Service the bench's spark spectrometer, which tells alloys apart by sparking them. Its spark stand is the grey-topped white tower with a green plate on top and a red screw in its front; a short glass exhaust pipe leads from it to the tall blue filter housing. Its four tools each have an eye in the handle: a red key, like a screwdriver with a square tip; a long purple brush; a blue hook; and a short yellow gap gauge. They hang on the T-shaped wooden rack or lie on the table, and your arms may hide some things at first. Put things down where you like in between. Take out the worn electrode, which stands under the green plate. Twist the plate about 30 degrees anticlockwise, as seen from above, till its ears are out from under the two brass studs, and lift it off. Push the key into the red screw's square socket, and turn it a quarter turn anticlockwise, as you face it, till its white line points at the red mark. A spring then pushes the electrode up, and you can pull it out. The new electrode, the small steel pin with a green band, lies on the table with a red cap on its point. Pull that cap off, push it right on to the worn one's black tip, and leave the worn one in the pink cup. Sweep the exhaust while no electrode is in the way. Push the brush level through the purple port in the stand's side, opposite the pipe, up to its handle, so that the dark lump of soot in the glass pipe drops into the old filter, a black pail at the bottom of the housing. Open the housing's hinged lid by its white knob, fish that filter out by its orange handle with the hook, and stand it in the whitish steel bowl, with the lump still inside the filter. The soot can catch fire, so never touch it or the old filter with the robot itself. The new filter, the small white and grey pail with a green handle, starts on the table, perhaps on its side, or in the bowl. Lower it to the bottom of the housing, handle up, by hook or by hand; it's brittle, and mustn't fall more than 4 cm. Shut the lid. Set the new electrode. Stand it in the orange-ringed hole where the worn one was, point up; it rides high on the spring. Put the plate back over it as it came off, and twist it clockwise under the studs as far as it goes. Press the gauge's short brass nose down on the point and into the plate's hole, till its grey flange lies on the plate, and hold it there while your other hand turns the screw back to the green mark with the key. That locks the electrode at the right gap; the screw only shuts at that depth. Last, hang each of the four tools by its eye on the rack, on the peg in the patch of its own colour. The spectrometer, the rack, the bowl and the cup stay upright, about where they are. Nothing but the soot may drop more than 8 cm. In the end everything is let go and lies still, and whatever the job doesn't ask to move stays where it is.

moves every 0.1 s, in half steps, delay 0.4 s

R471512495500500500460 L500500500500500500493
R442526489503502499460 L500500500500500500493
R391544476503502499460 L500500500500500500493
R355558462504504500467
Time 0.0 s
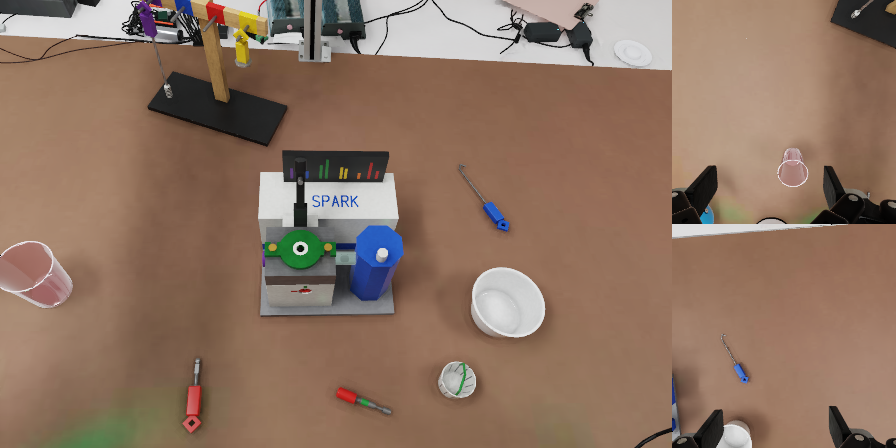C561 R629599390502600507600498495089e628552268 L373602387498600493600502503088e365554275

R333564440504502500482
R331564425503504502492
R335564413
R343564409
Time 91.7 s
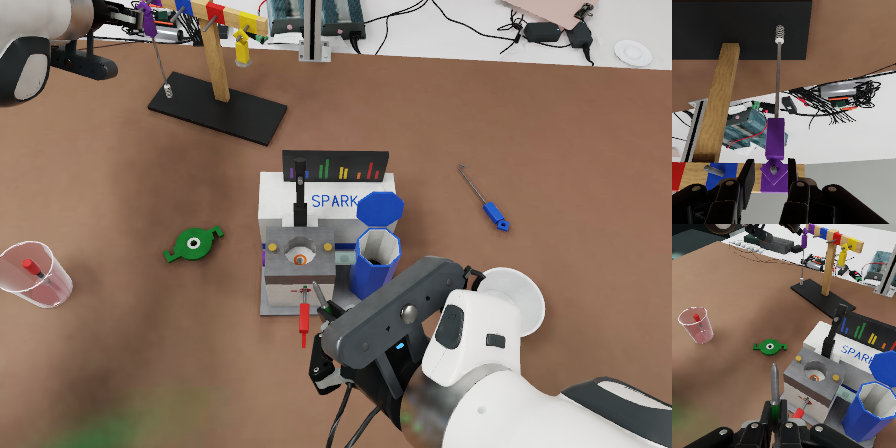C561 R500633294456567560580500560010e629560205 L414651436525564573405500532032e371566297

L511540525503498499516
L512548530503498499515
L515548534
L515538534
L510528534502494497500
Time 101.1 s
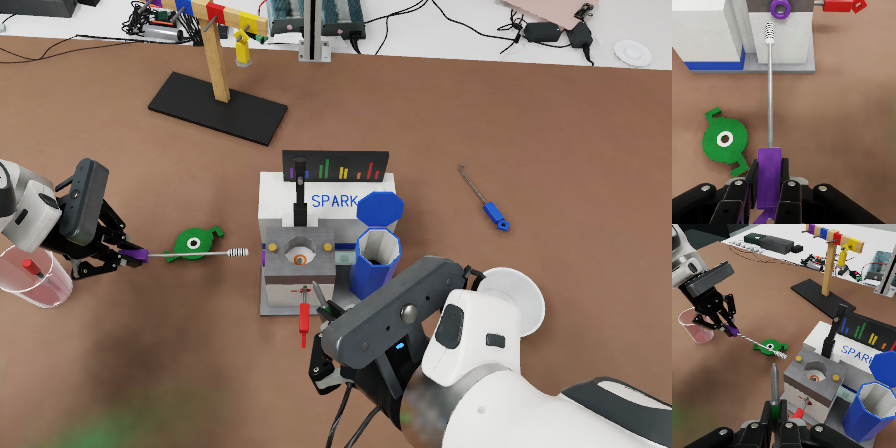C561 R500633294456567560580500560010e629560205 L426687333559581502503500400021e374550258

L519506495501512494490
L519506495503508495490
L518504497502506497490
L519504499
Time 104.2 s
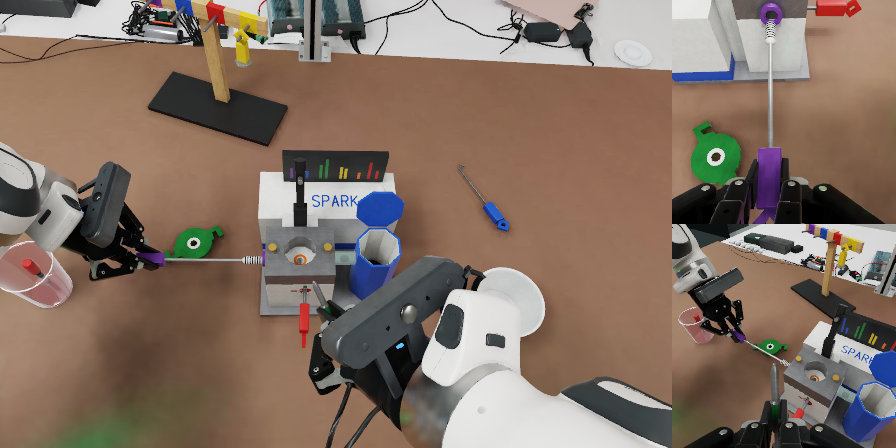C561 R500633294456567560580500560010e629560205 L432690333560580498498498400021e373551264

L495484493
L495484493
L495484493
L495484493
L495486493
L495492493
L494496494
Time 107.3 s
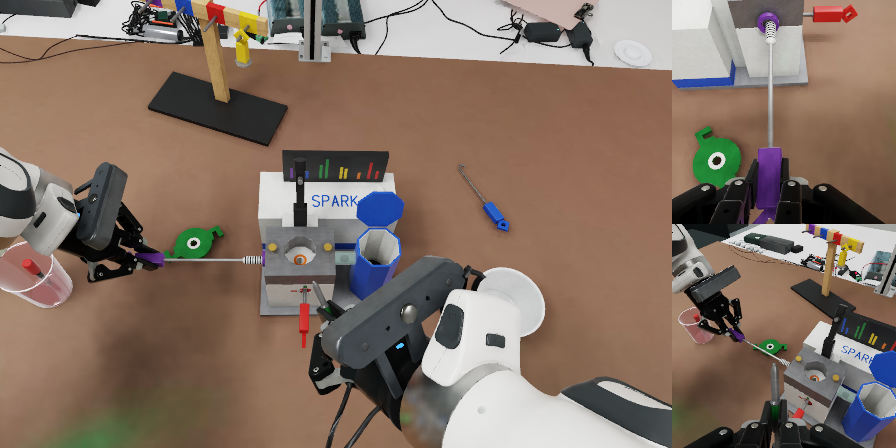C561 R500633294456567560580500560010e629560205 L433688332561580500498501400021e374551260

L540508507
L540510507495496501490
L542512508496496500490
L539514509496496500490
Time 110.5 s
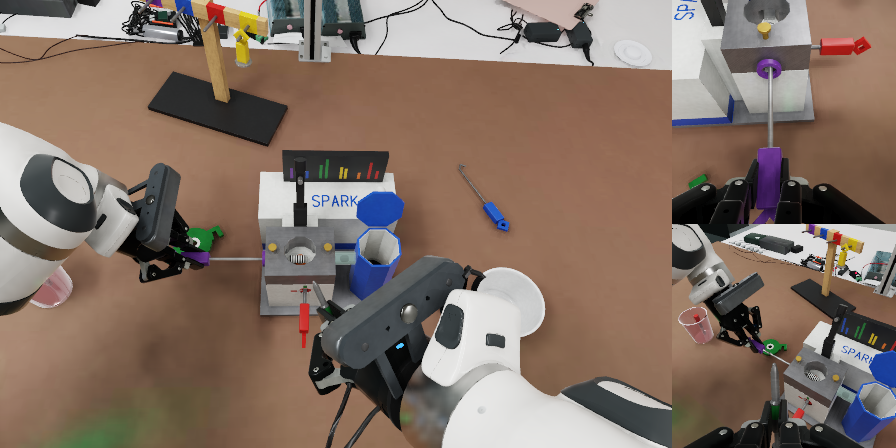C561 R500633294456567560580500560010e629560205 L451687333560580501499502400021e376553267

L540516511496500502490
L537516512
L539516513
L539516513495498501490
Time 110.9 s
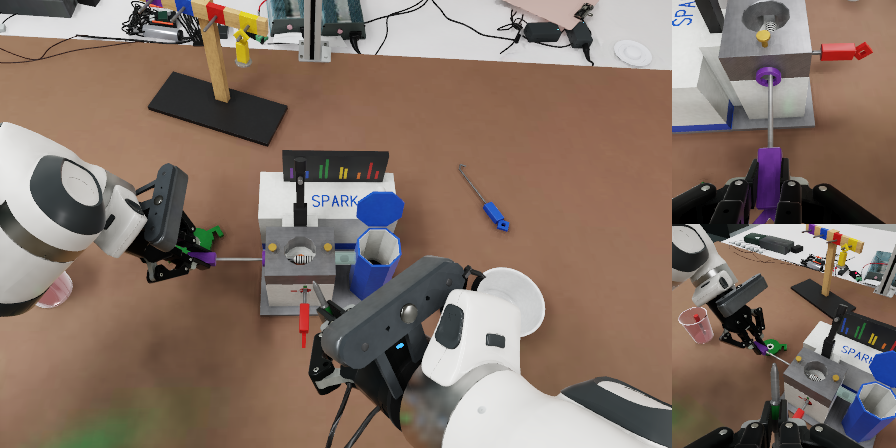C561 R500633294456567560580500560010e629560205 L454687333560580501499503400021e377553269

L539516513495498501490
L540516511
L542516511
L542516508
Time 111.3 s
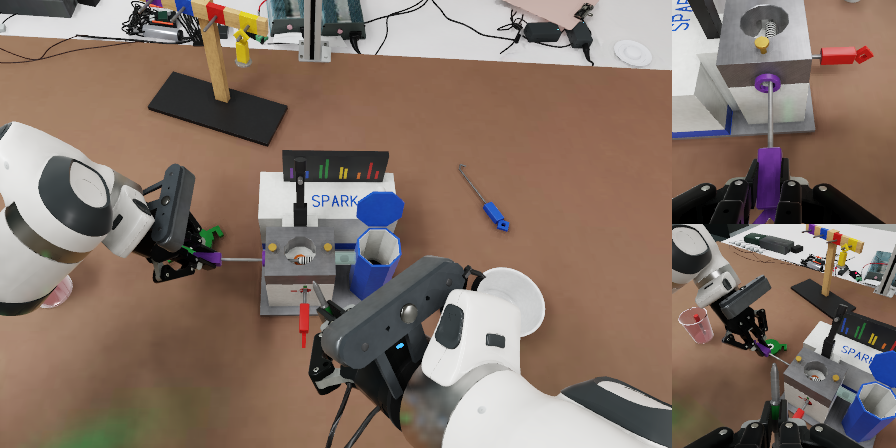C561 R500633294456567560580500560010e629560205 L456687333560580501498503400021e377553270

L543516506
L544516507
L542516508
L542516508
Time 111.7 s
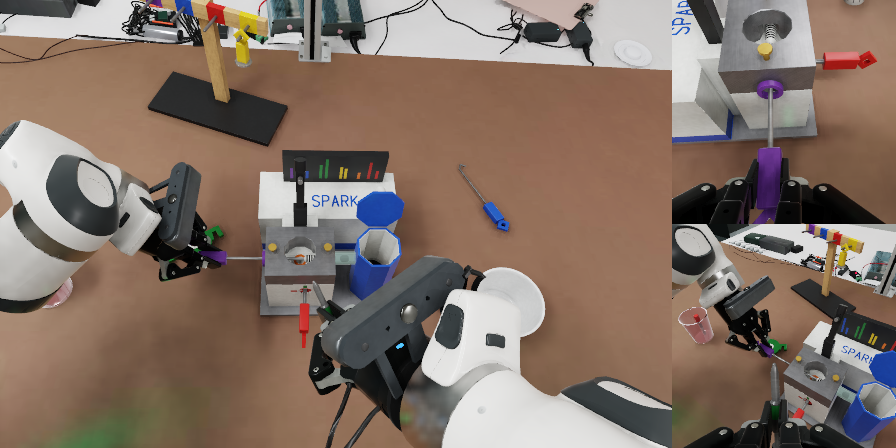C561 R500633294456567560580500560010e629560205 L459688334560580501498502400021e377554272

L543516509
L542516508
L544516507
L544516507
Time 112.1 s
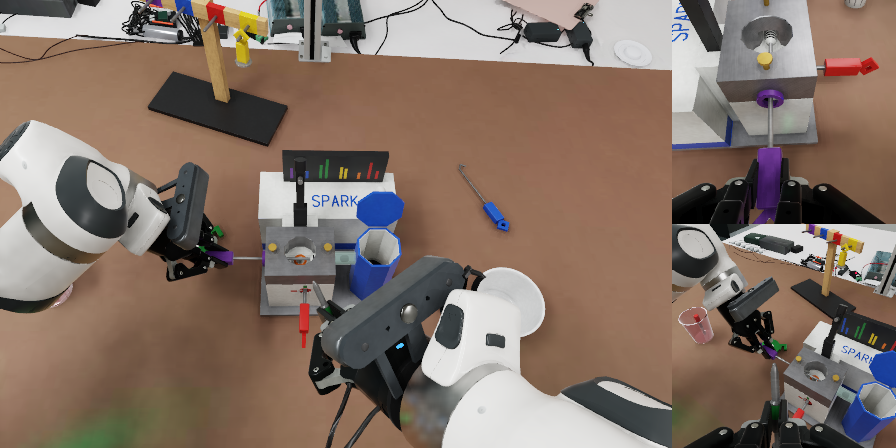C561 R500633294456567560580500560010e629560205 L461687334560580501498502400021e378555273

L543516506
L542518508
L543518509
L542518508
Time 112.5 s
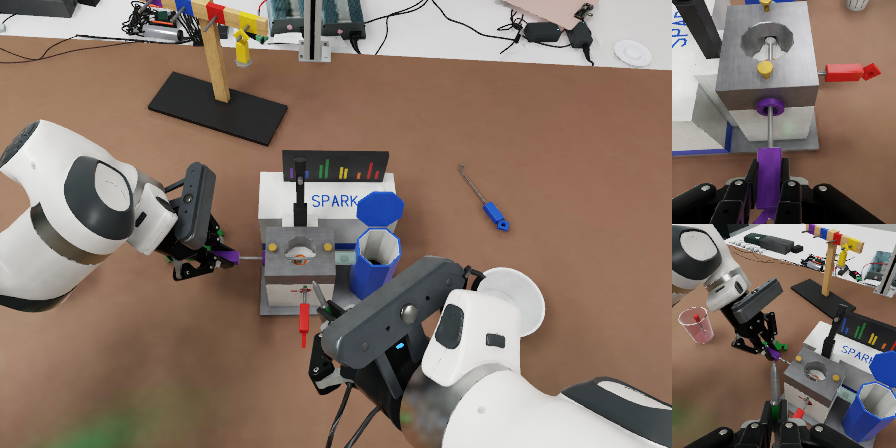C561 R500633294456567560580500560010e629560205 L463687334560580500498502400021e378555274

L543518509
L544516507
L542516508
L543518509
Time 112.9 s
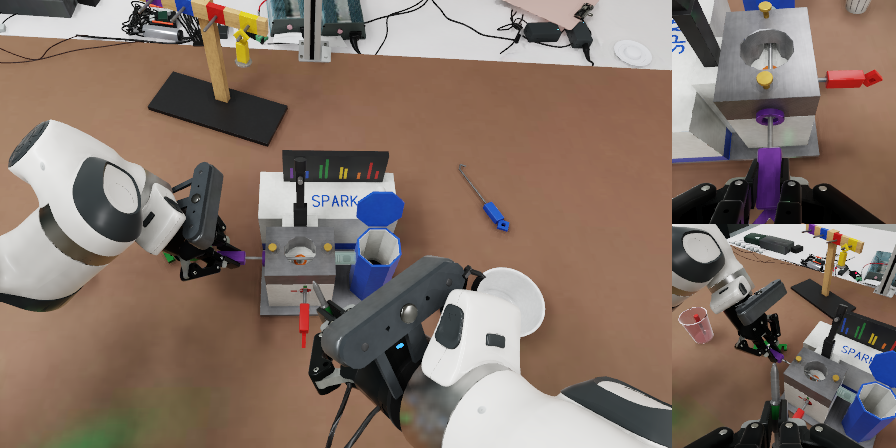C561 R500633294456567560580500560010e629560205 L466687334560580500498502400021e379556276

L543518509
L542518508
L536514505
L530508501497498498490
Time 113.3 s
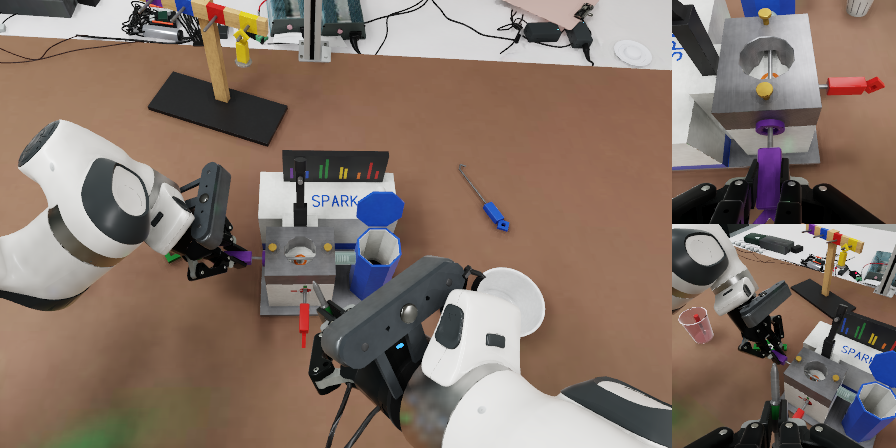C561 R500633294456567560580500560010e629560205 L468687334559580500498502400021e379556277

L524504498
L524504498
L524504498
L524504498
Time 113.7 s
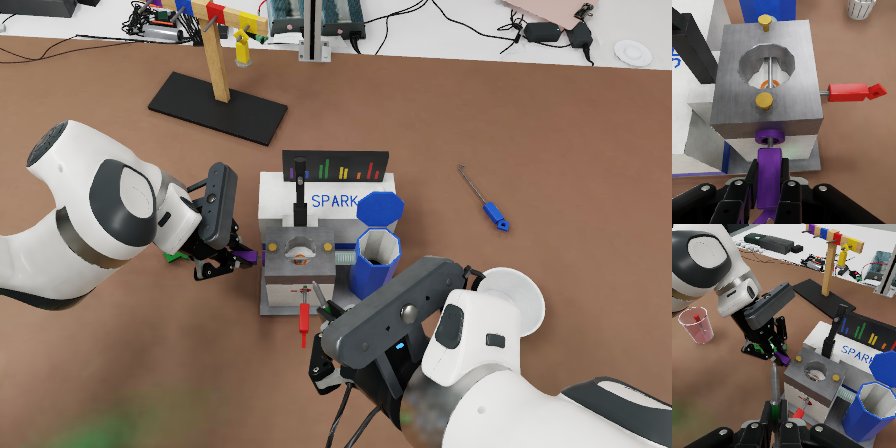C561 R500633294456567560580500560010e629560205 L471687334560580500498502400021e380557278

L524504498
L524504498
L522506499
L519506499
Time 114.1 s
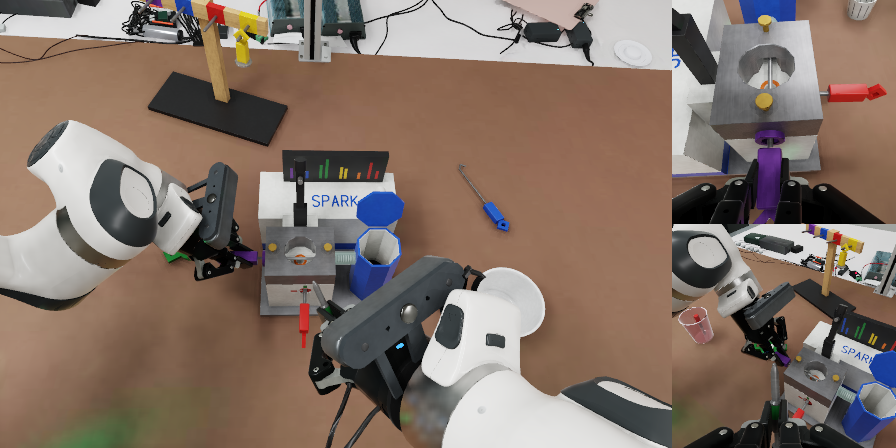C561 R500633294456567560580500560010e629560205 L471687334560580500498502400021e380557278

L512506503
L510506503
L508504502
L508504502
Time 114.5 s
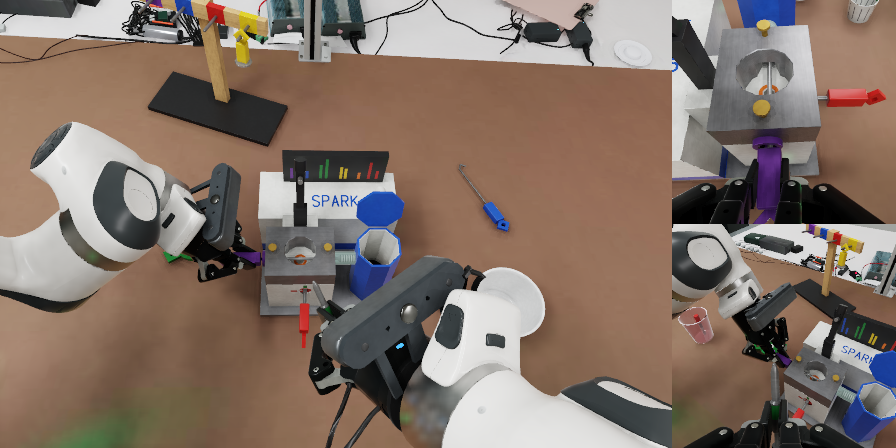C561 R500633294456567560580500560010e629560205 L472687333560580500499501400021e380557279

L490502501496502495490
L472500500495502493490
L449500500495502493490
L427502499499504495490
L413500498
L403494497
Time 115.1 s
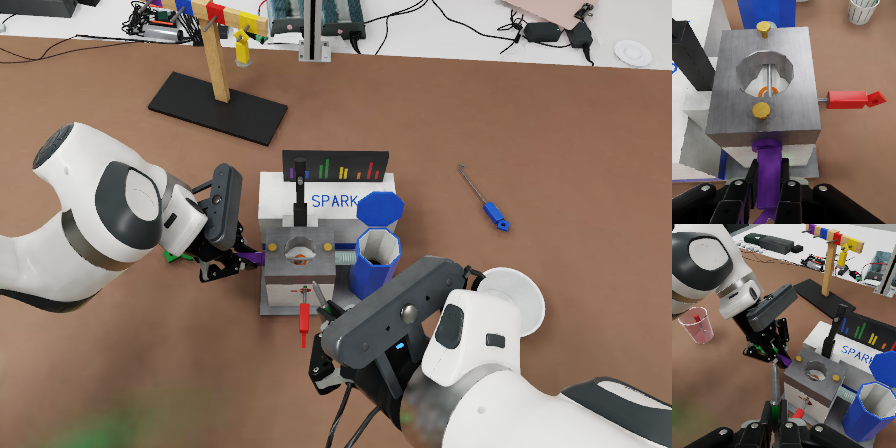C561 R500633294456567560580500560010e629560205 L472687333560580500499500400021e380557279

L400490493
L398488492505500503490
L396488493505500503490
L396488493505500503490
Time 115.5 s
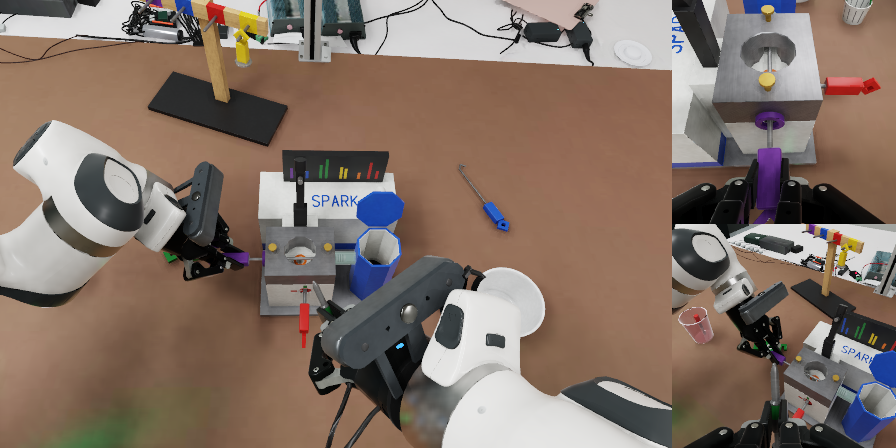C561 R500633294456567560580500560010e629560205 L466689334563577497498497400021e377557279

L393490493505502503490
L393490493505502503490
L394492492505502503490
L392492490505504503490
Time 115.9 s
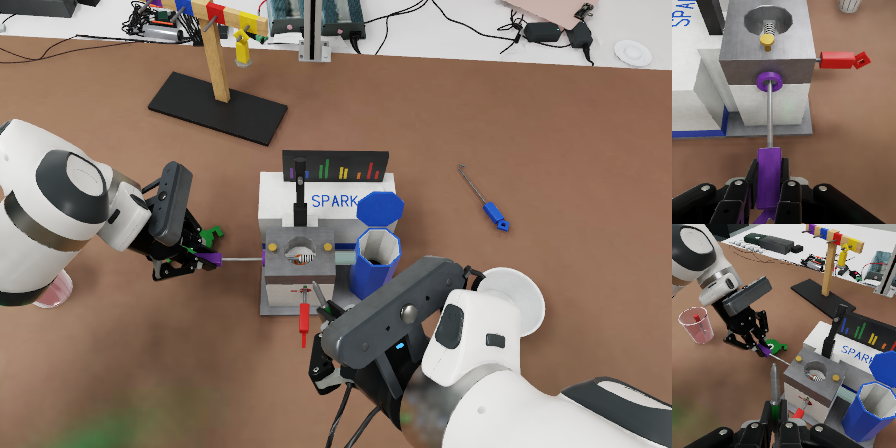C561 R500633294456567560580500560010e629560205 L454689333563577496498497400021e375554273

L390492489504504505490
L386492489504504505490
L411482525522514513490
L438470559540526519490
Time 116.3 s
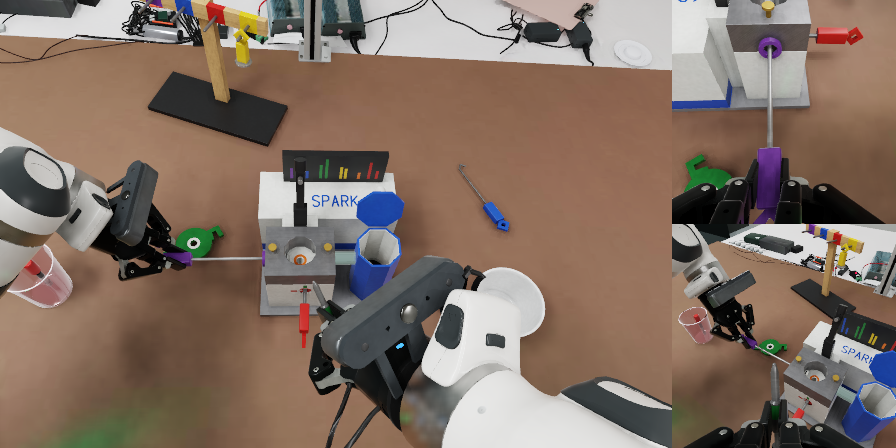C561 R500633294456567560580500560010e629560205 L441689333563578497498497400021e374552267

L472458595553538528490
L495452620560544537490
L505446626553548540490
L510448619546548541490
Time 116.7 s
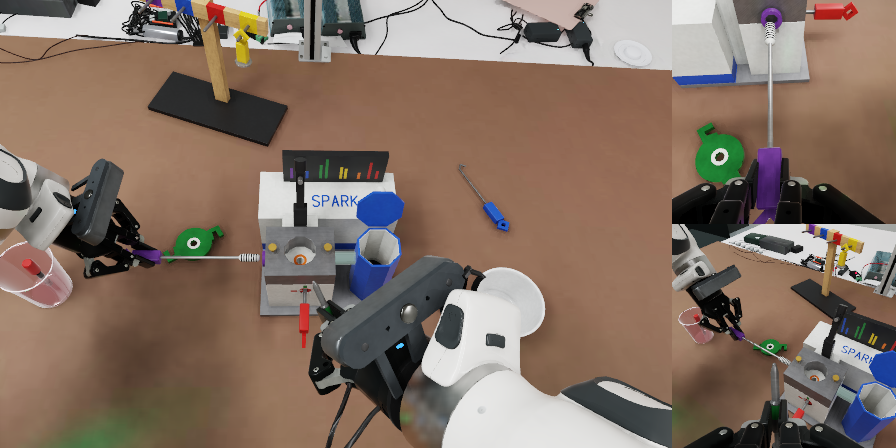C561 R500633294456567560580500560010e629560205 L429688336560580499494504400021e373551263

L506454610536546537490
L502462608528546535490
L497464612524548535490
L492462618519550534490
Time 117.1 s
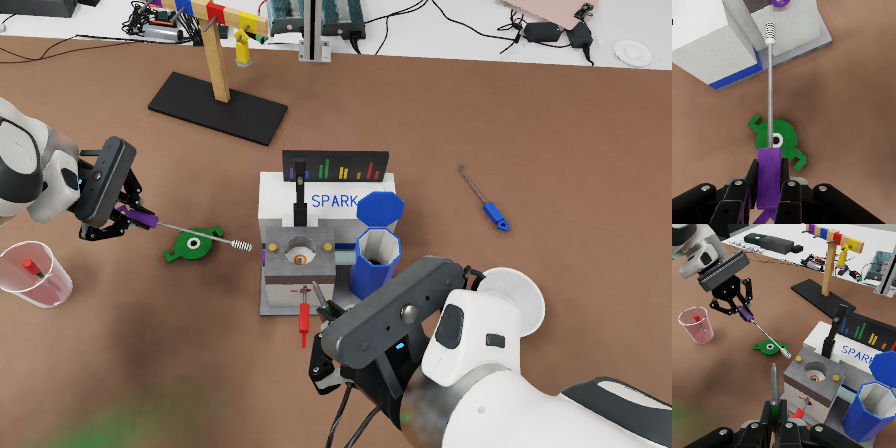C561 R500633294456567560580500560010e629560205 L428681350546588510470526408021e374551262

L488454636524560530490
L485446653527568529490
L480442669539574525490
L475444675549576519490
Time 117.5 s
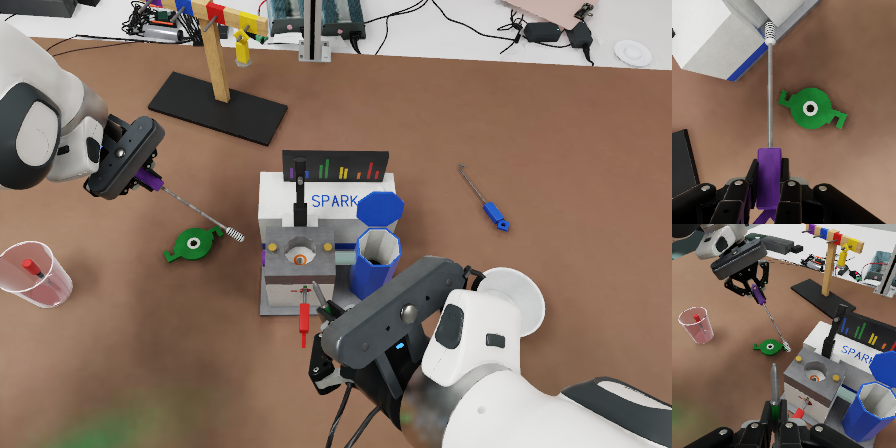C561 R500633294456567560580500560010e629560205 L430673366528595516438531428021e373552267

L466452670558572520490
L459458661565568519490
L454466651569560524490
L453468644571554525490
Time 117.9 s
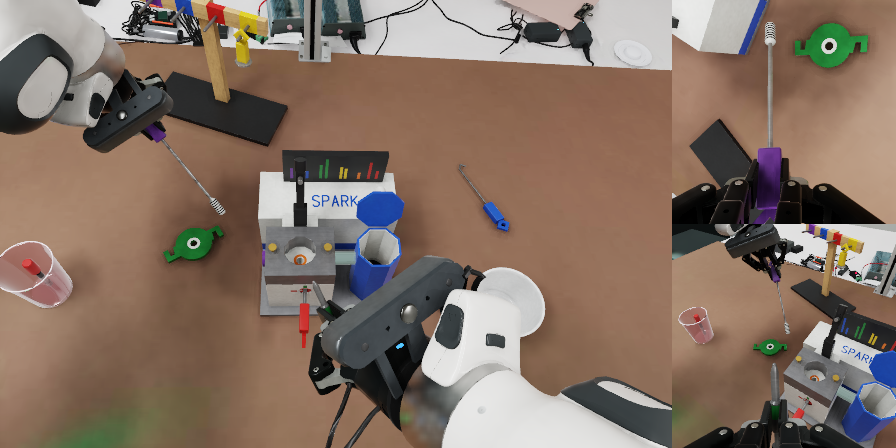C561 R500633294456567560580500560010e629560205 L430663385522594524416531456021e370554275

L455476622561544526490
L460484601549536526490
L466490582539528528490
L468490571535524527490
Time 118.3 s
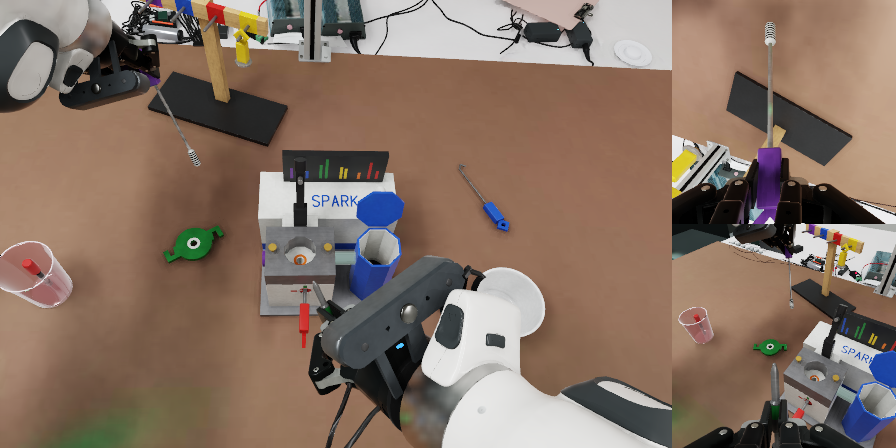C561 R500633294456567560580500560010e629560205 L424654410525582551404529501021e366558284

L470490559530518524490
L472492553525514521490
L473498542519512518490
L474502533516510516490
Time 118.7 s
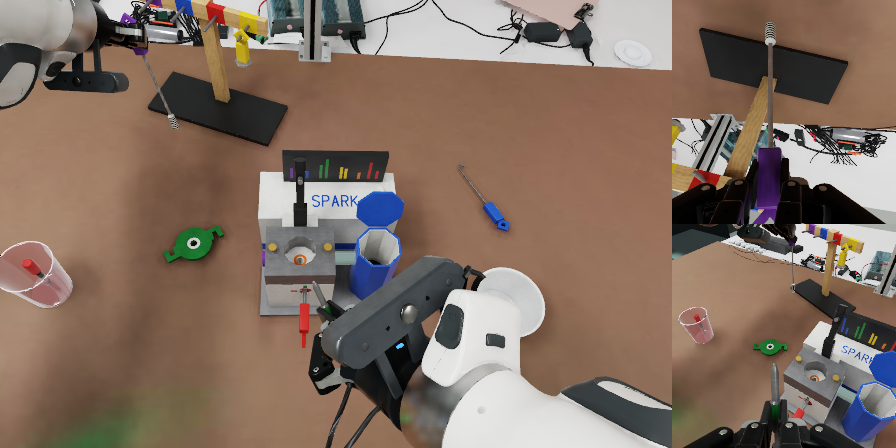C561 R500633294456567560580500560010e629560205 L419652422525571565404514522021e367561289

L474504529514508515490
L472504525512506516490
L479504520509504512490
L484502516506504510490
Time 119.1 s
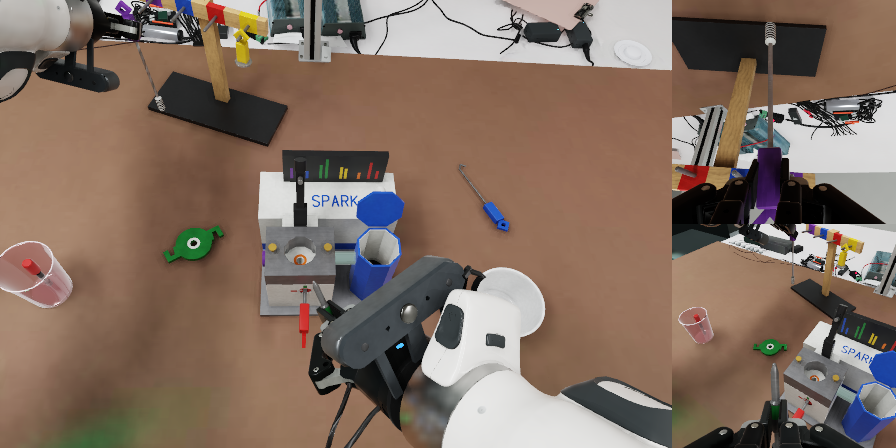C561 R500633294456567560580500560010e629560205 L416650427524566571405503530021e372562291

L486502515505504507490
L485502514503502506490
L485504514503502506490
L483504513503502506490
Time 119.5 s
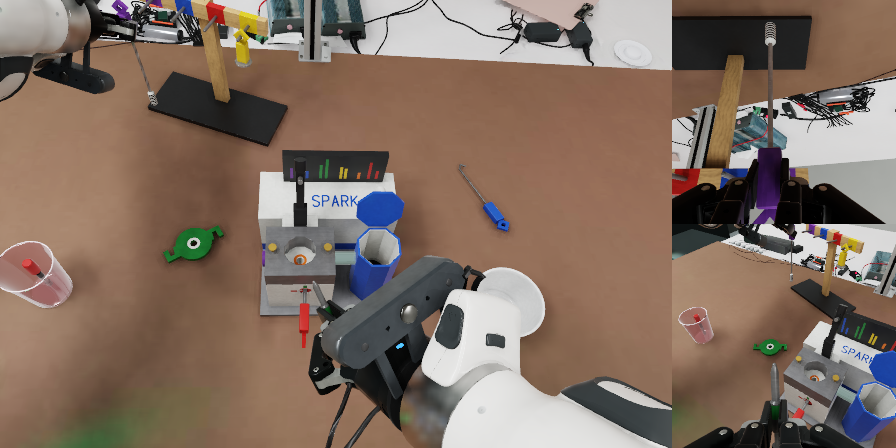C561 R500633294456567560580500560010e629560205 L414650428522565573405498531021e375563292

L483504513503502506490
L483504513503502506490
L485504514503502506490
L485504514503502506490
L488504512504502505490
L492504509
L493504508
L493502508
